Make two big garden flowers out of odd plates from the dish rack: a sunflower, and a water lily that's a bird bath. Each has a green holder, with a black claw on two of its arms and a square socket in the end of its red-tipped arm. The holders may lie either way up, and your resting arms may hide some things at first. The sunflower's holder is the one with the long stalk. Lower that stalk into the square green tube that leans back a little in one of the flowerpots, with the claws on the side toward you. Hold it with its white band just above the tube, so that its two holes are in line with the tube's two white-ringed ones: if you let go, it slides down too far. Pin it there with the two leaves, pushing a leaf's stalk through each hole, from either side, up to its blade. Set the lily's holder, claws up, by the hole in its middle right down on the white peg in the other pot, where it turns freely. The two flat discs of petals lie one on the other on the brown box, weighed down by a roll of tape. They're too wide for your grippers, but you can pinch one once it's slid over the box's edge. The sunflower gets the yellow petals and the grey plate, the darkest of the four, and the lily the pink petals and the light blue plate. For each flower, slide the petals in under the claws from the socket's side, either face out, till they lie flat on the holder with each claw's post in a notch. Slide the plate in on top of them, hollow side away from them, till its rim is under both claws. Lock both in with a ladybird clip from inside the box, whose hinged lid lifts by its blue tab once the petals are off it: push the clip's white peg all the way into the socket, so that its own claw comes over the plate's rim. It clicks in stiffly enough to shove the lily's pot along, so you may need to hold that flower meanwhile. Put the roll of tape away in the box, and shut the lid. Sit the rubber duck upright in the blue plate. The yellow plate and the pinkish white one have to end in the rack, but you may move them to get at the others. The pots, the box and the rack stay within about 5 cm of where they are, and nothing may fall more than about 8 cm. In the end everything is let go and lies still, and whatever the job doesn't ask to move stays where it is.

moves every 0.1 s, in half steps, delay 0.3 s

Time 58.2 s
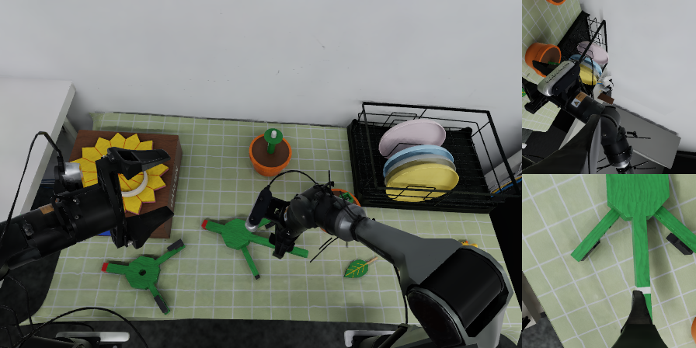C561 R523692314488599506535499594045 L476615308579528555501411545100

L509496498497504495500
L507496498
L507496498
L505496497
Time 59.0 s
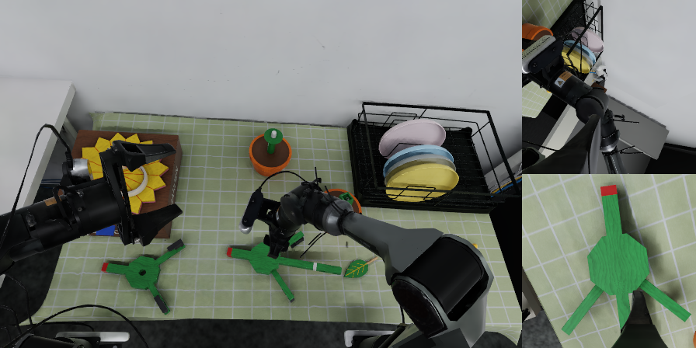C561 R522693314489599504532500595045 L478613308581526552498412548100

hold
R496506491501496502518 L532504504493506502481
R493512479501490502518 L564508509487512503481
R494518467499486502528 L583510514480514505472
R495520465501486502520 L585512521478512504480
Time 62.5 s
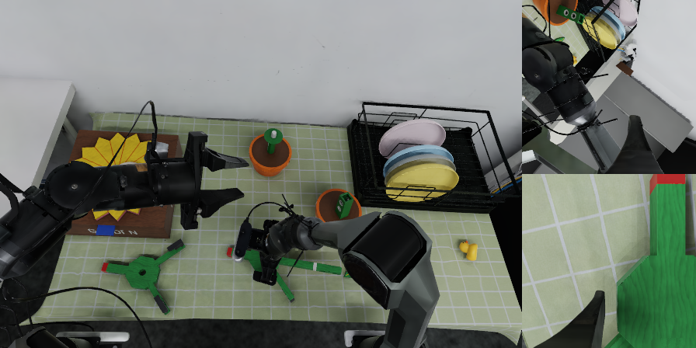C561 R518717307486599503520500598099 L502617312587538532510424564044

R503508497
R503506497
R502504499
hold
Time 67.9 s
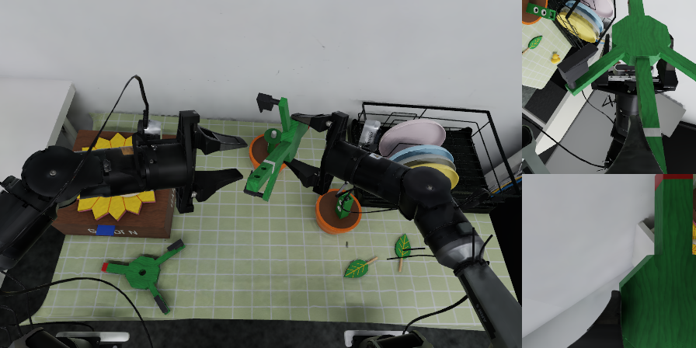C561 R522622337428532561492584447076 L502605314589530534508416554044

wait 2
L529508514
L559518528
L573524536
L573528536
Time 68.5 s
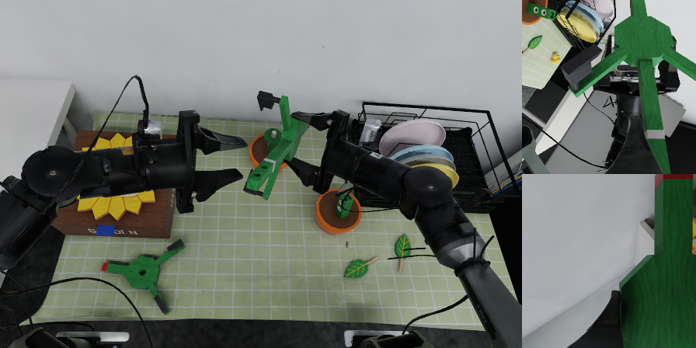C561 R522622337428531561491584447076 L502605314589530534508416553044

L553518527
L534510520
L518504511
L511502507
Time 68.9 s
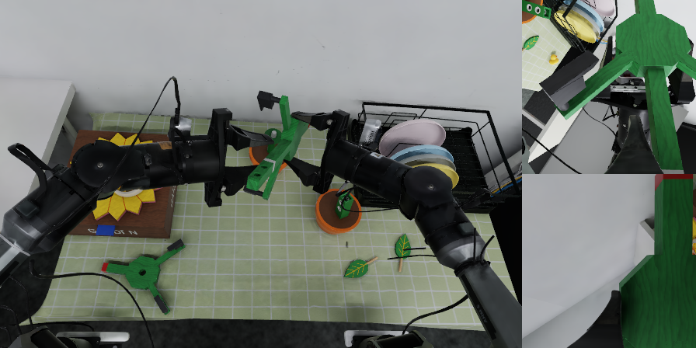C561 R522622337428531561491584447076 L513610319589531533509416554044

L507502506502500499462
L505502505502500499462
L503502505502500499477
L503502505502498501490
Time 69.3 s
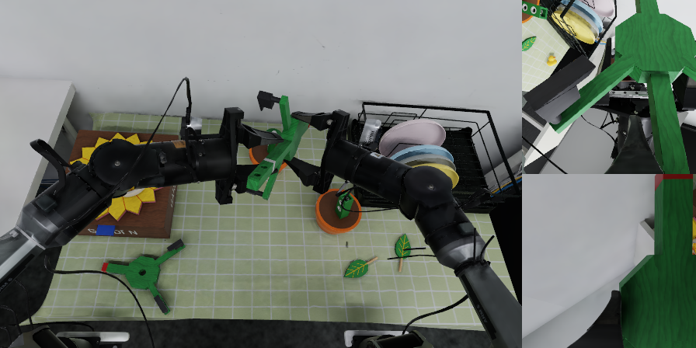C561 R522622337428531561491584447076 L515610319589530533508416554028

L501502504500498500490
L501502504500498500490
L501502504
hold
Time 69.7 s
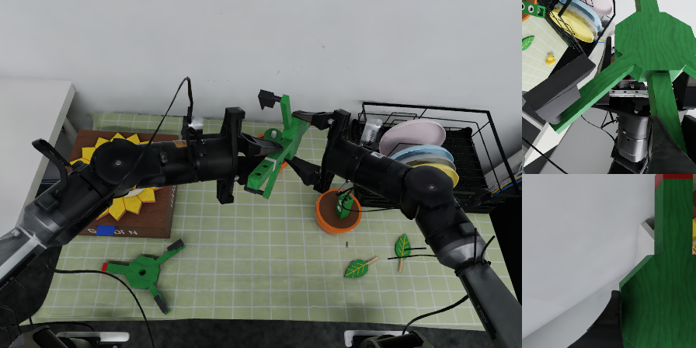C561 R523622337428531562491584447076 L516610320590530533508416553016

hold
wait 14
R500500500500500500514
R500500500500500500505 L500498500
R502500501500500500519
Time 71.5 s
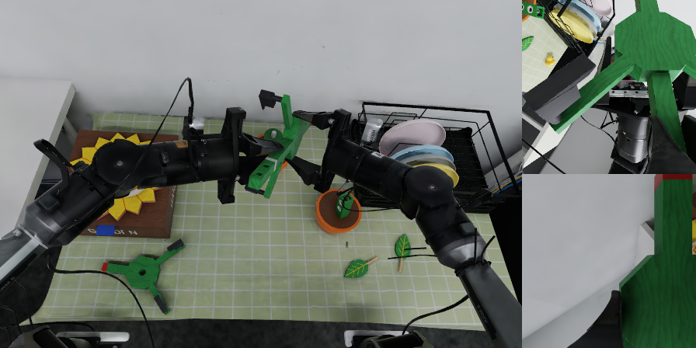C561 R523622337428531562491585447076 L516610320590529533508415553016

R509500505502502499515 L499490487502506499490
R539490479501504498510 L500488485502506499490
R571480453 L500488485502506499490
R587510445493502488500 L500488485
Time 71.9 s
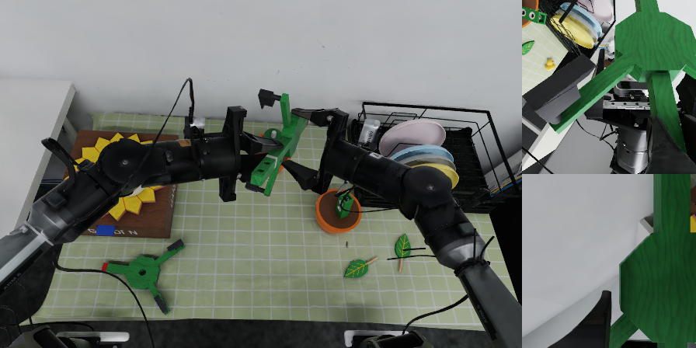C561 R522622336427531561491584446097 L516612322588531535507416554016

R589550445485498479500 L499490487
R582594456475496470494 L493542511518500519490
R578620463470494465494 L485596533532496542490
R577632469469494461493 L472636548545494558490
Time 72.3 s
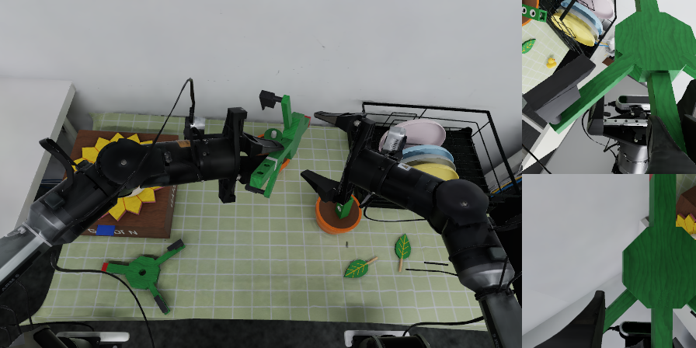C561 R533619328428534560493583445099 L516611320589530534508416553016

R579638469470494459500 L469652552551496565490
R582642472468494458494 L469648546554504568490
R583642470466494458495 L469636539557510567490
R583642469465494460494 L469620529557516565490
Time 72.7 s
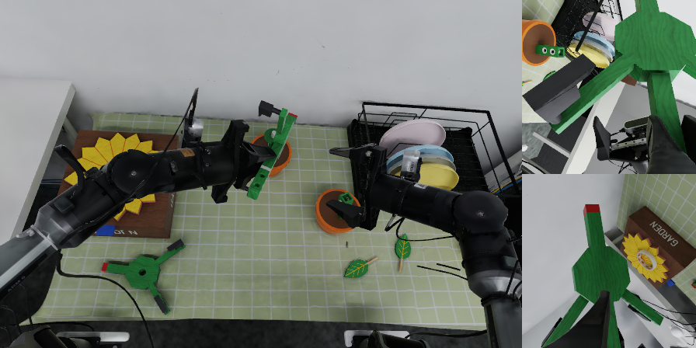C561 R544637322434555550510573433090 L512626325580543542529411536016

R584642467465494460500 L471610523559520566490
R585640469467494460494 L474618497550534567490
R587638470470494459495 L476626475541544569490
R589638470470494459494 L484594491552542560490
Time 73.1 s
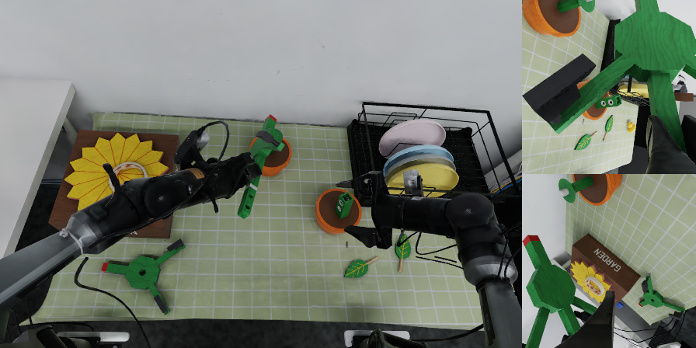C561 R556658316445576534528555421083 L507646329566556550562421507016

R587638468470494459500 L491556518568536547490
R587636468470494459494 L498540524570538540490
R588634466468494458495 L503542513560542537490
R579624467471494461493 L509550496548544536490
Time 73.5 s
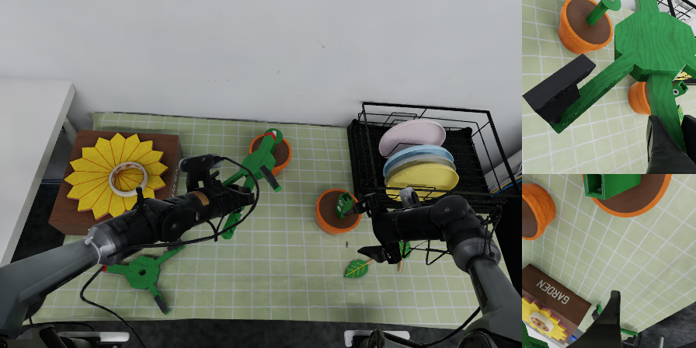C561 R568679311461591517540533415075 L504663326556564552582450473016

R573614468473492464495 L513554489543546534490
R554584475483494473500 L523560485544556535490
R540558482488496482500 L529566485547564533490
R524532488494498490500 L531574486540568527490
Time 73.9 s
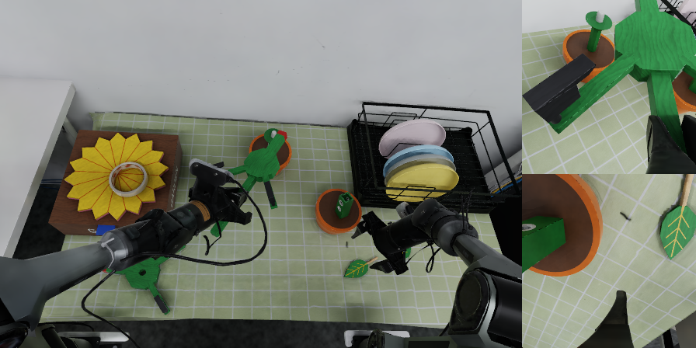C561 R580699306481598500548509413067 L503670328556559557580480443016

R515518492495498495500 L526580488532570521490
R510512492 L519588484515568512490
R508512492 L512592478502566509490
R508510494 L500596463489564503490
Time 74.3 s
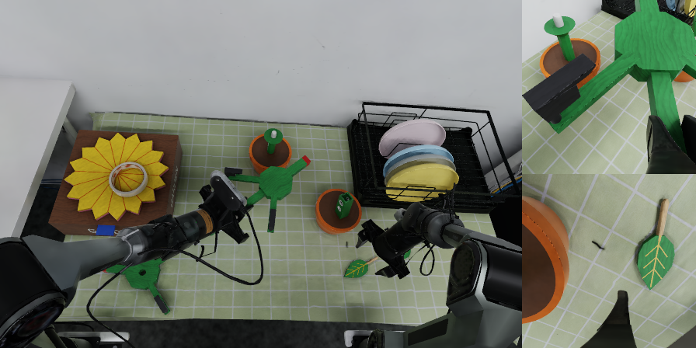C561 R584705304488599496550502413067 L507682327565559549554509417016

R508510494 L487598449479562503490
R506508493 L482596443475552500490
R503506495 L482590445475540500490
R501504496 L491580458482526497490
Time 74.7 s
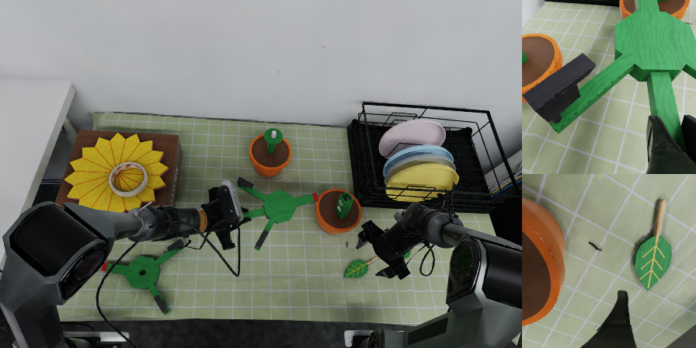C561 R584706304488599495550501414067 L506698324573564524521511403016

L498572470486514496490
L503562480493508494490
L506554485495504495490
L505538489496502493490
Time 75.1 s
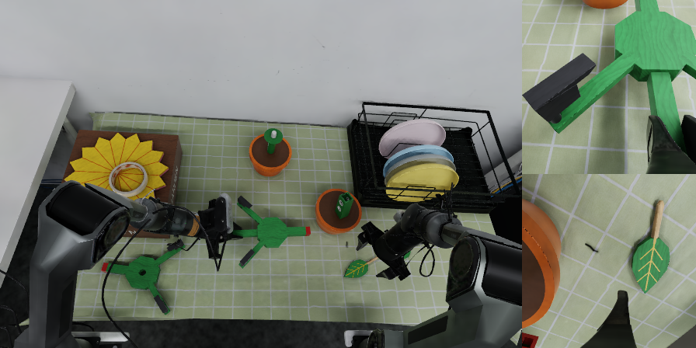C561 R584706303489599494551501414067 L503713318574567505505503400016

L506524491496500493490
L507510489494500492490
L505502491493500494490
L505500489493500494490
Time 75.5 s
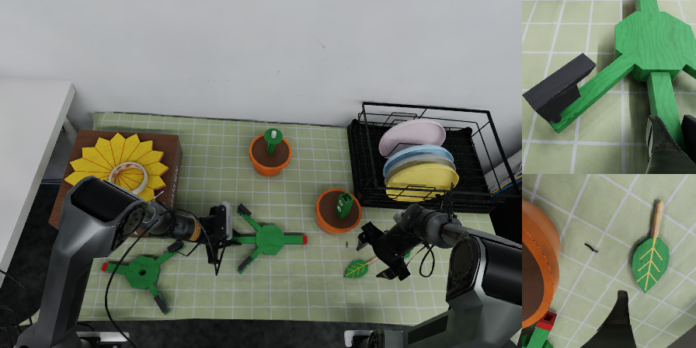C561 R584706303489599494551501414067 L503720318574567504503503400016

L503502488493500494490
L504502486493500494490
L504502486493500494490
L503500488495500497490
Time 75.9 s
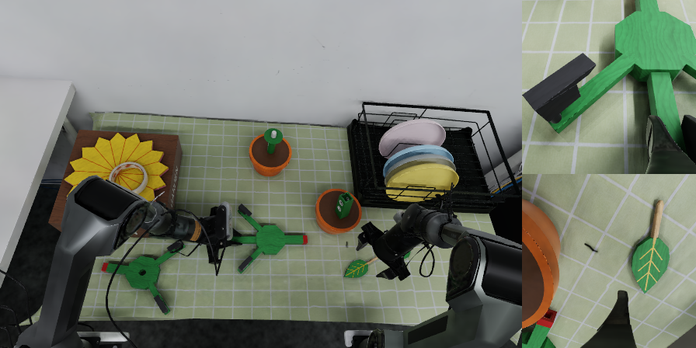C561 R584706303489599494551501414067 L503721318574567504503503400016

L500500492
L498502493
L498502493
L498502493
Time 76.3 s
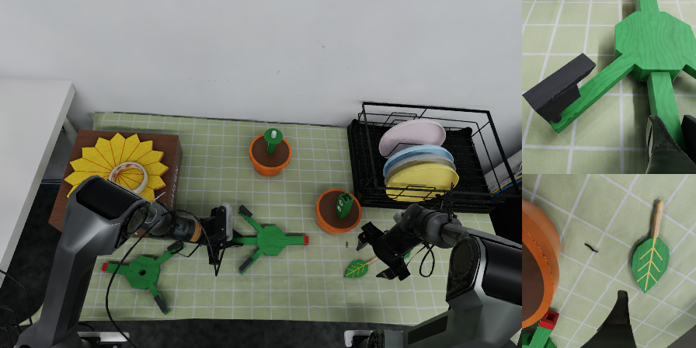C561 R584706303489599494551501414067 L504721317576565503503502400016

L497502495
hold
hold
hold
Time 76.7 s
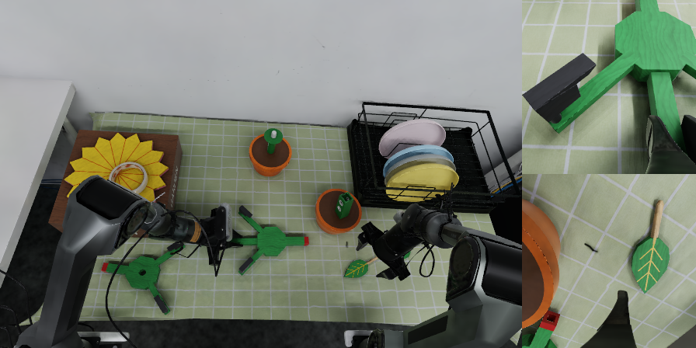C561 R584706303489599494551501414067 L504721317576565503503501400016

hold
R501534498501504498500 L500500500500500500514
R501566496501508498500
R499572498502508499500 L500500500500500500516
R498560501502506499500 L498504501499500502507
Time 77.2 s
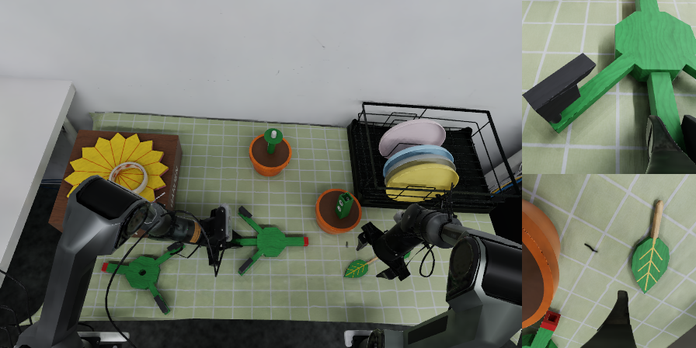C561 R584708303489599494550500414067 L504721317576565503503501400019

R495546505 L481492501499500502512
R493542502 L467478499499500502509
R493532502 L447460496
R493524502 L437448495
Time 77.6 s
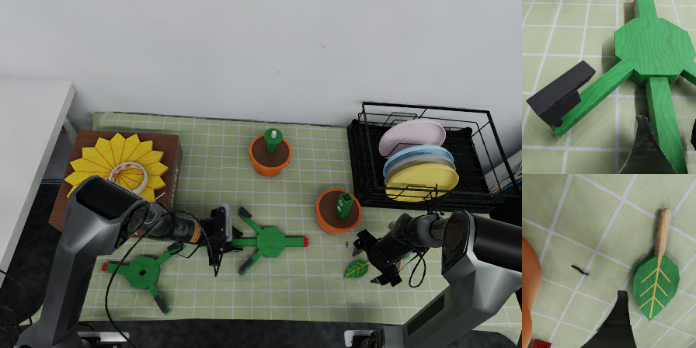C561 R585719302490599494547499412067 L503720317576564503504500400039

R495512505 L450458495
R495506503 L464470494
R496502501 L483486495
R496500501 L493492494
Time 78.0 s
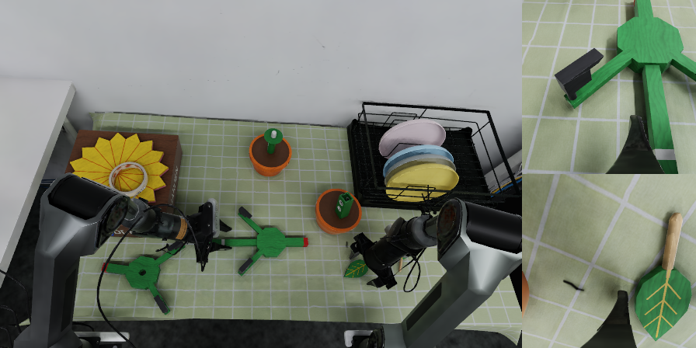C561 R585723302490599494546500411067 L494713317576565503504500400043

R496500501 L499496496
R493500502
R496500501
hold
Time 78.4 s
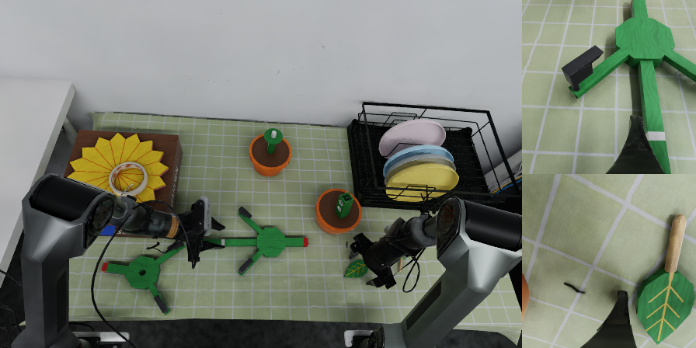C561 R585724302490599495546500411067 L492711317576565503504500400043

hold
hold
R500500500500500500462
R500500500500500500462
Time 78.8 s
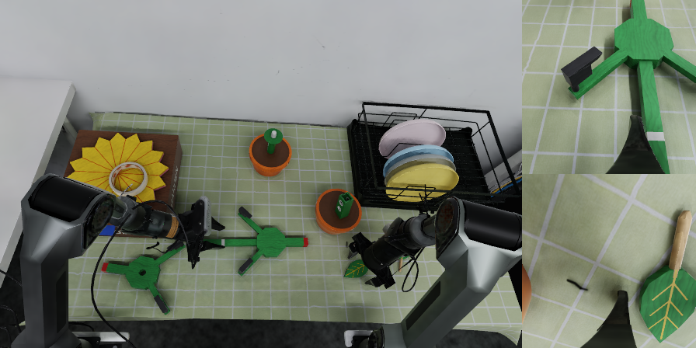C561 R584724302490599495547500412067 L492711316576565503503500400043

R500500500500500500477
R500500500500500500488
R500500500500500500488
R500500500500500500488
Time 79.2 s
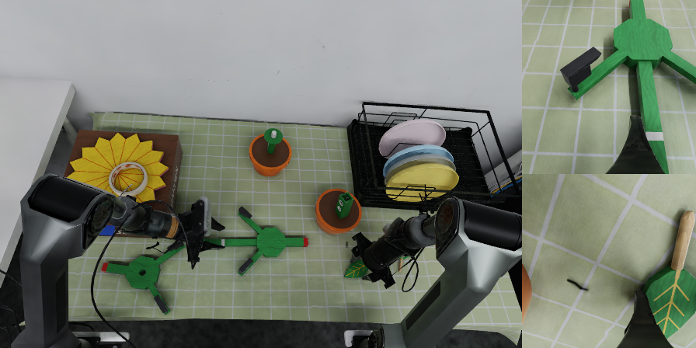C561 R584724302490599495547500412041 L492711316576565502503500400043

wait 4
R499450502 L515476514524512502500
R497400503502502501490 L528448526550524505500
R487374517503508503490 L538432537570532509500
R480374530503512505490 L542428542578534511500
R467376545506518508490 L543426549578534511495
R457376551508522510490 L544424553578532511495
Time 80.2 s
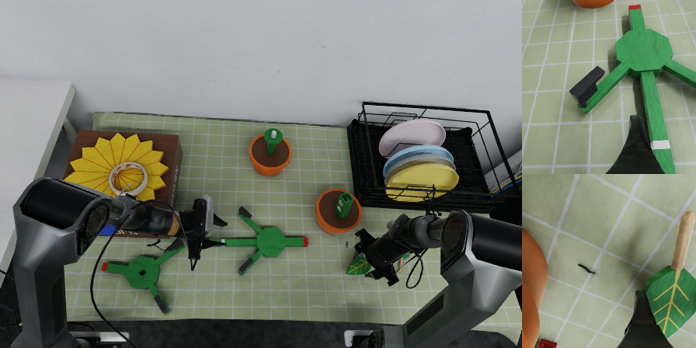C561 R583712303489599497545502411041 L495704318576565507493519402043

R439382558509526519490 L544422553578532511500
R423388564512530526490 L544422551580532511500
R413408570512530532490 L544422551580532509500
R410424571512528534490 L544420551580532509500
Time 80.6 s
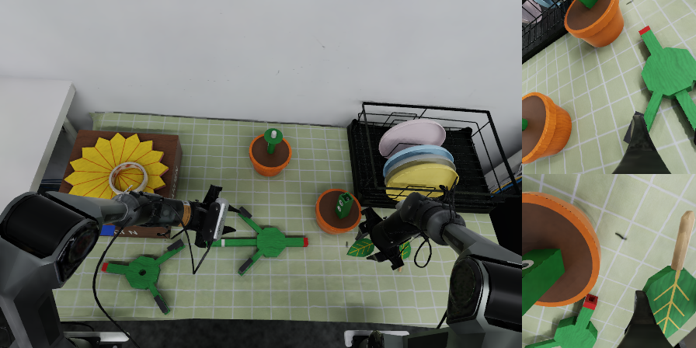C561 R577693312484599503536508407041 L502692325576562519472557423039

R406436580512528539490 L544418551578532509495
R402442587511530542490 L545416549578530509495
R398448593510532546490 L545416549578530509495
R397448599510534548490 L545416547578530509500
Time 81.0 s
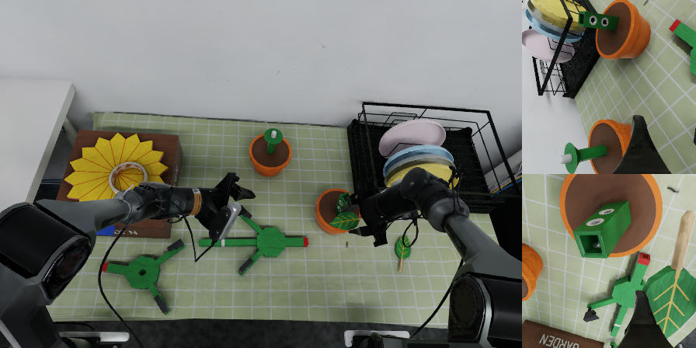C561 R562681324468594514518520404041 L509680332579555529457582461036

R406448595509532544490 L542420544574528510500
R416448589507530541490 L539426541568526508500
R441458567504522530490 L529444531552520506500
R460468547503516521490 L521464522536514506500
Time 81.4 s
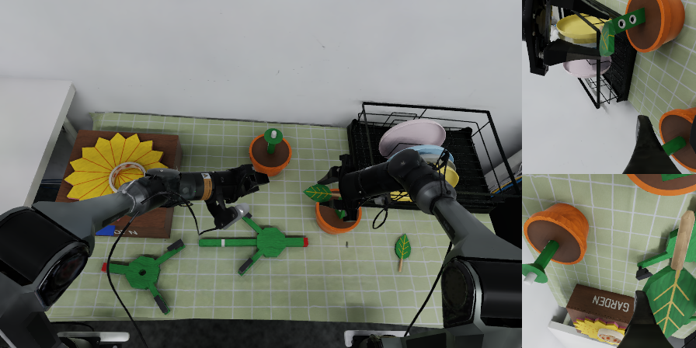C561 R545674338448582524495526403041 L516667338583544534451587506032

R481480526503510511490 L515482512520508503500
R491486516502506507490 L511492507510504503500
R497488512 L509498506
R498490508 L509500506
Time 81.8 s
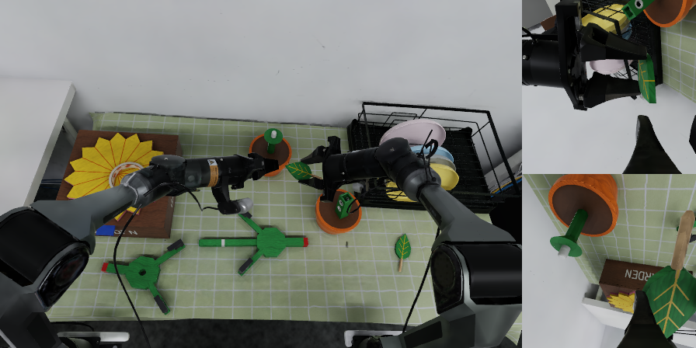C561 R537670346441575530483525405041 L519660342585539536450581530032

R500490508 L509500506
R500490508 L507500506
R500490508 L505500503
R501494504 L503500503
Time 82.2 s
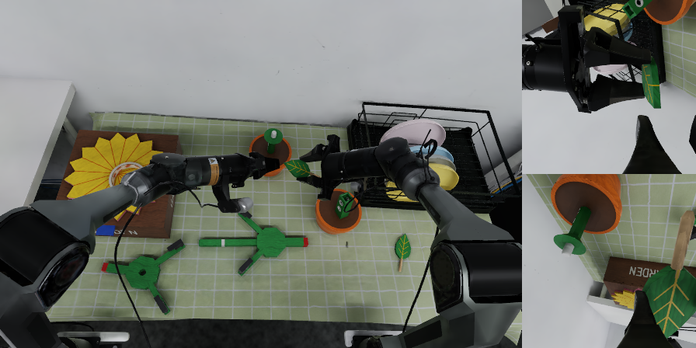C561 R536670346440574531481525405041 L519660342585538536450581532032

R501496502
hold
hold
hold
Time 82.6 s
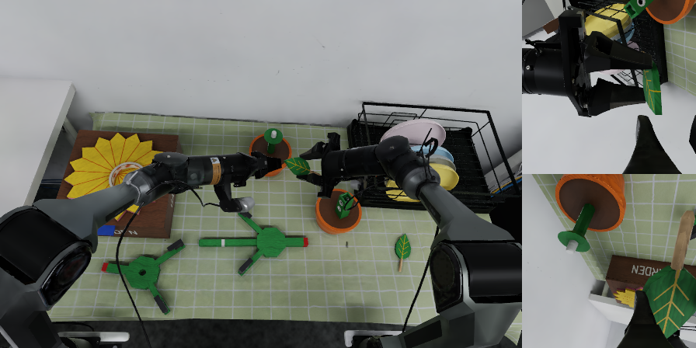C561 R536669347440573532481526405041 L520659343585538536451581532032

hold
hold
hold
hold
L525514513502498499500
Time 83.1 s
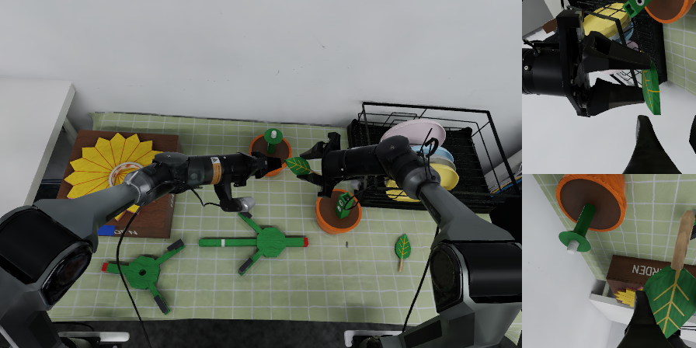C561 R536669347440573532481526405041 L520660343585538536450580532032

L551526524504496499500
L561528527
L555524525
L538514521
L523506514
L510502509
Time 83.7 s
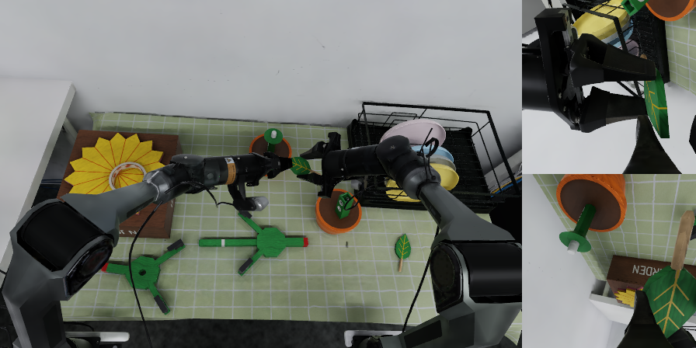C561 R536669347440573532481526405041 L529665346585538537449579534032

L503498503
L501496502499498498468
L501496502499498498468
L500496500499498498484
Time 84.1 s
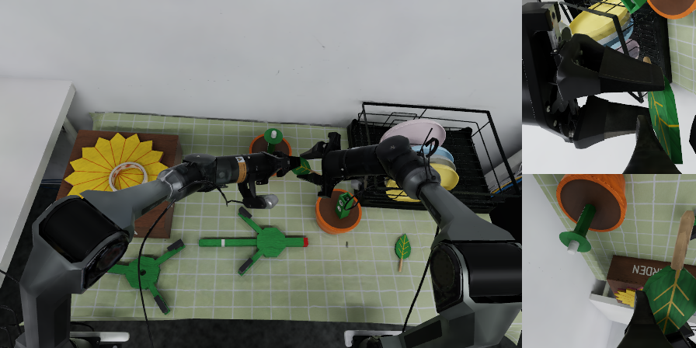C561 R536669347440573532481526405041 L532666348584538538449579534032

L499498502500498500494
L499500502500500500494
L498500499500500500494
hold
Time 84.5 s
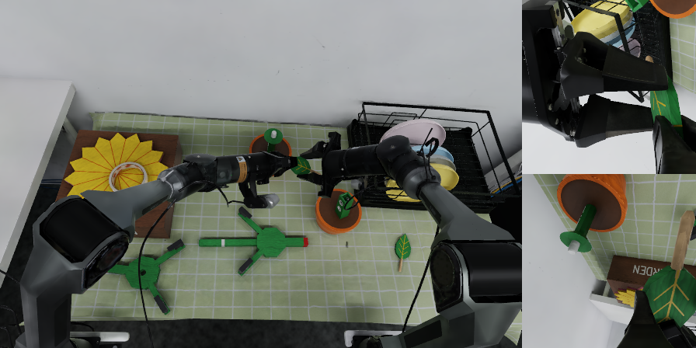C561 R537669348440573533481526405041 L532666348584538538450580533006

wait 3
R498500499500500500514
L500500500
R498500499500500500514
R500500500501498498505
R523472485
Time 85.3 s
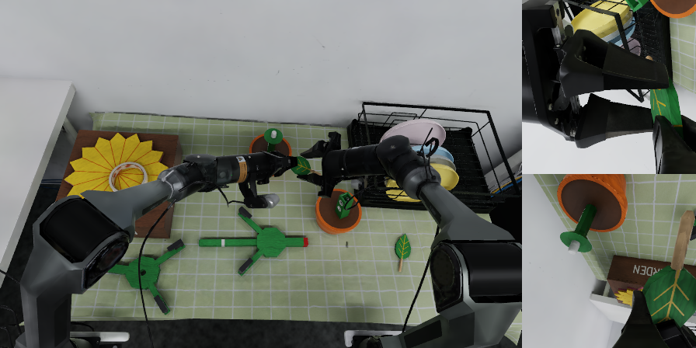C561 R537669348440573533480526405053 L532666348584537538449579534006

R547444473
R534460466495498497500
R511490468488496491500
R469540469481494487500 L472484528493486479494
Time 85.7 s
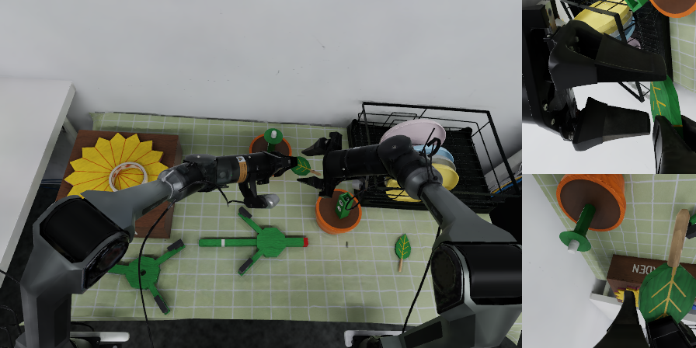C561 R539666346440573532480526405058 L532666348584538538449579534006

R442572470477490484500 L444468555486472461494
R424594465476490481495 L423454572481464447494
R423608463477490479495 L414444582481460441494
R425612455482490476494 L416440581481462439494
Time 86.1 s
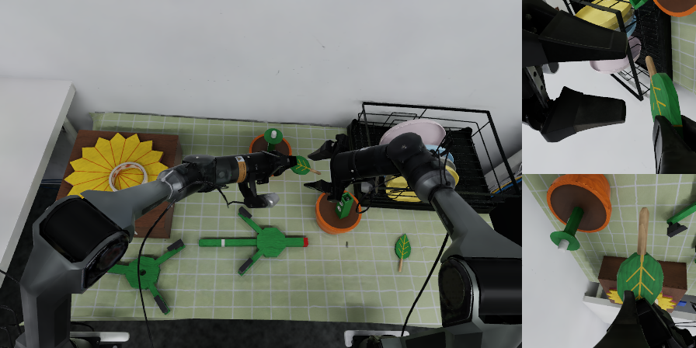C561 R536667340442578523485518403058 L529665351585533542454585527006

R427612449484490475500 L417440577484462438494
R431608442486488475495 L417446577482462437494
R432606436488488474500 L415450578479462438494
R443596435492488477500 L420454574480464443494
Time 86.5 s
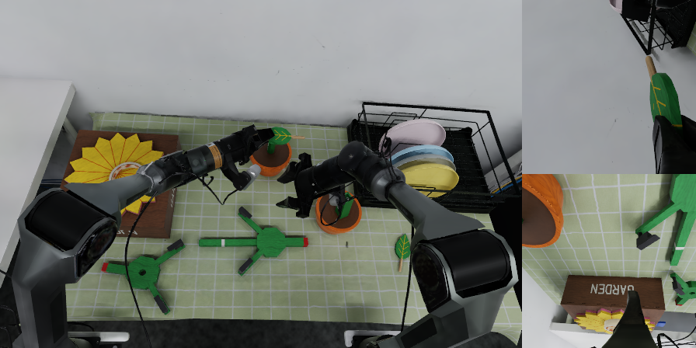C561 R522683332450586509493507400050 L515656365579512560479597508006

R451588437496488478500 L426454567482466445494
R469564454498490483500 L447460550491476458494
R483546471499494487500 L464466534496484470494
R497526487502496492500 L483476518500492484494
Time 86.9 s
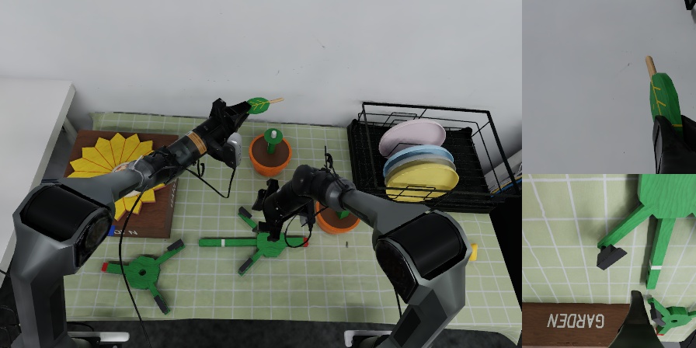C561 R510698321461592500502500400047 L502650378565500576509599493006

R503518497 L492482508503496490494
R506512500 L497486505503500495494
R506512500 L499486504503500495494
R507512498 L499486504505500495494
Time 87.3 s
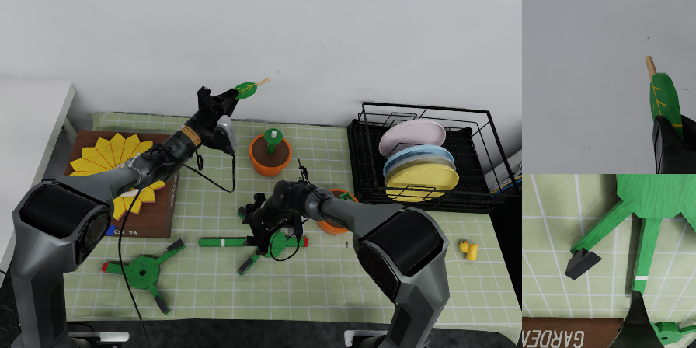C561 R507703317464593499504500400047 L497648381559496581520598490006

R509512498 L499488502505500495494
R506510500 L499490502
R504506499 L499492502
L499496502
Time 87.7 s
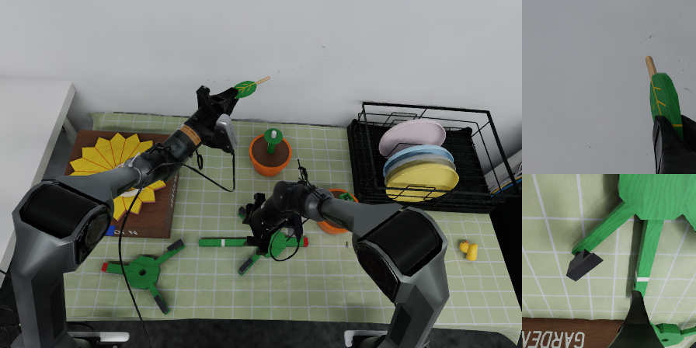C561 R508703317465594499504501400047 L497647382559494580521597491006

hold
hold
hold
R492530500500502500500
